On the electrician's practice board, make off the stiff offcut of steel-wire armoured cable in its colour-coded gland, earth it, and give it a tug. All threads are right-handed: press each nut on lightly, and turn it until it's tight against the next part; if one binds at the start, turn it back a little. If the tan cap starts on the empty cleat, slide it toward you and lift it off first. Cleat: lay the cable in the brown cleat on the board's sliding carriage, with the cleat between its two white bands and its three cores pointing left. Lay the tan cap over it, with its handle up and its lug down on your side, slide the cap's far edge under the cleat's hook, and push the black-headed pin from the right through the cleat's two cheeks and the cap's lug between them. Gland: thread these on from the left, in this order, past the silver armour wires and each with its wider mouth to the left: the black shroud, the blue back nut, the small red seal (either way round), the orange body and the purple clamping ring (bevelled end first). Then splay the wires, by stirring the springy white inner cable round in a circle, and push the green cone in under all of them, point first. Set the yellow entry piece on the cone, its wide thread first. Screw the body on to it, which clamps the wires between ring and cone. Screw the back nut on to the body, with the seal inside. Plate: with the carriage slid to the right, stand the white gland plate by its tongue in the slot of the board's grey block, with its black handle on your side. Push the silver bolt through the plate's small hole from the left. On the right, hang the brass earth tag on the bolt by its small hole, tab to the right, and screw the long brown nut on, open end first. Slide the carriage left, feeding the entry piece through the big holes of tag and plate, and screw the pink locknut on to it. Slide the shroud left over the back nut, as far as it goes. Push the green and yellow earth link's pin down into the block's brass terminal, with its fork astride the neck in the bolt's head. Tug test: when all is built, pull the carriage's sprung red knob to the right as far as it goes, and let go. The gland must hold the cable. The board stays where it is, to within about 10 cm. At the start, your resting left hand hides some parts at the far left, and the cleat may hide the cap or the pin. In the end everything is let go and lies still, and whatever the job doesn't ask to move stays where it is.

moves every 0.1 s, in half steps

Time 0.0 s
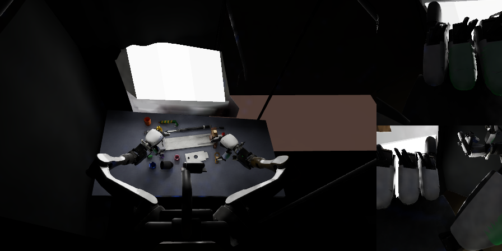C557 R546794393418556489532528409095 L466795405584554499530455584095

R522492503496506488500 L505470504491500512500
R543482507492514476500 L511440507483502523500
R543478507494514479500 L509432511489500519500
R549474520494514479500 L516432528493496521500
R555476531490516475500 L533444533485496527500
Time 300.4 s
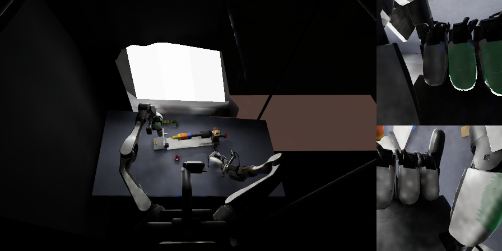C557 R550813390509582557598501483040 L458791418569554452488574566018

L506498501
R500512500 L506500501
R501522502499498498500 L504500499
R503528500 L504500499
R501518502 L506498501
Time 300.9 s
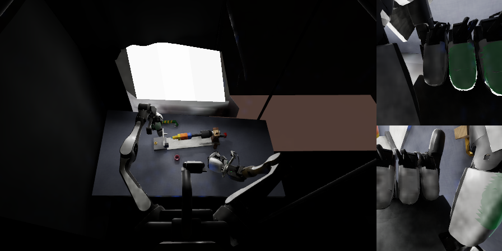C557 R550816390509582556599500483040 L458791418569554452488574566018

R500514500 L506498501
R498514501 L506500501
R500516500 L504500499
R500516500 L504500499
R500518500 L506500501
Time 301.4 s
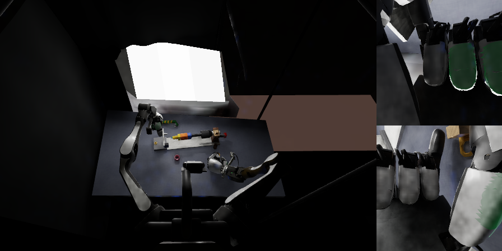C557 R550820390509582556599500484040 L458791418569554452488574566018

R501512502 L506498501
R501506502500500500462 L506498501
R501500502500500500462 L506500501
R501498502500500500476 L503500500
R501498502500500500488 L504500499
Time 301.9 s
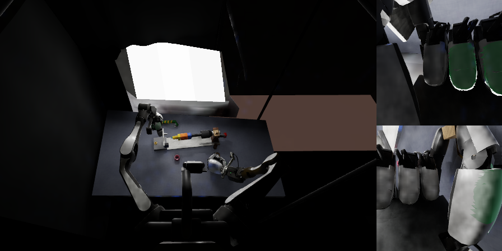C557 R550821390509582556599500484016 L458791418569554452488574566018

R501500502500500500488 L506498501
R500500500500500500488 L506498501
L506500501
L504500499
L504500499
L506498501
L504498502
L503500500
hold
L504500499
L504498499
L503498500
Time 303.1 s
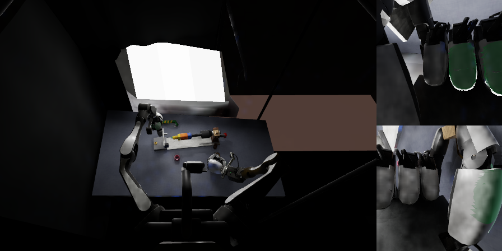C557 R550821390509582556599500484016 L458791418569554452488574566018

L504500502
L503500500
hold
R496476475493512511490 L504500499
R493450452485524519490 L504500499
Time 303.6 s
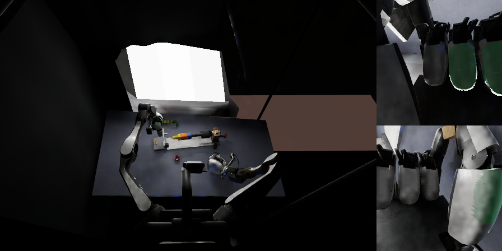C557 R550819388509585552598503478016 L458791418569554452488574566018

R480432442482528526490 L503498500
R474424447484526525490 L504498502
R461424457484526525490 L504500502
R452422464482526526490 L504500499
R440426475481526528490 L504500499
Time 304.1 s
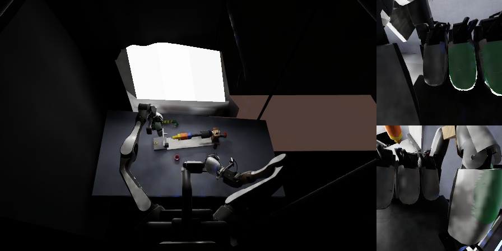C557 R542804376501593537588517455016 L458791418569554452488574566018

R434430483481526528490
R425436492481524528490 L503500500
R419442497479522529490 L504498502
R417450504479520529490 L503498500
R415458505479518532490 L504500499
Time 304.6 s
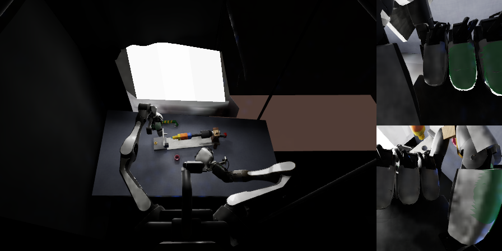C557 R527791377488597523571524434016 L458791418569554452488574566018

R431470503484512525490 L503500500
R432474507484512522490
R429474517483514523490 L503498500
R437476516489512521490 L503500500
R436478522489512521490 L504500499
